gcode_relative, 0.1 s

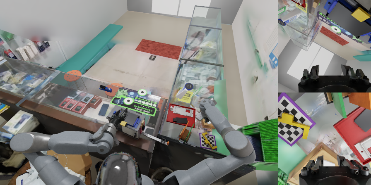R 506 -622 103, 21 -29 -94, 83 55 2, 33. L 474 16 347, 89 -32 -33, 14 87 -47, 55. Camera -105 -49 1154, 67 -5 -74, -6 -100 1

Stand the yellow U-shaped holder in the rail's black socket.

T1 G91 G1 X-15.7 Y-1.8 Z-8.1 A3.5 B2.4 C-3.0 S34.2
T2 G91 G1 X0.0 Y0.0 Z0.0 A0.0 B0.0 C0.0 S56.2
